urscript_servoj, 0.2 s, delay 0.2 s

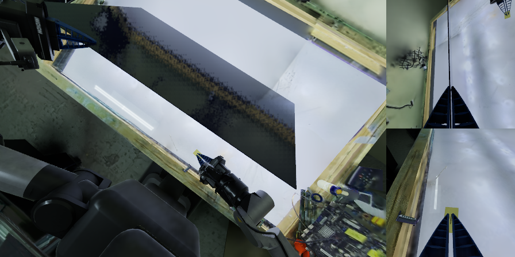R joints -44 -76 59 -135 87 -27 54, 240 -1 11, 3 83 -56, 100 -3 1, 5. L joints 80 101 104 -76 -26 -85 21, 357 387 335, 50 -65 -58, -76 -1 -65, 3. Camera 351 18 714, -5 10 -99, 58 -80 -11
servoj([-0.7649, -1.3334, 1.0347, -2.3590, 1.5270, -0.4797, 0.9388]) # right
rq_move(243) # right
servoj([1.3895, 1.7652, 1.8150, -1.3313, -0.4475, -1.4867, 0.3743]) # left
rq_move(248) # left

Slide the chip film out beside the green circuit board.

servoj([-0.5479, -1.5334, 0.8688, -2.3124, 1.0414, -0.5155, 0.3987]) # right
rq_move(244) # right
rq_move(255) # left
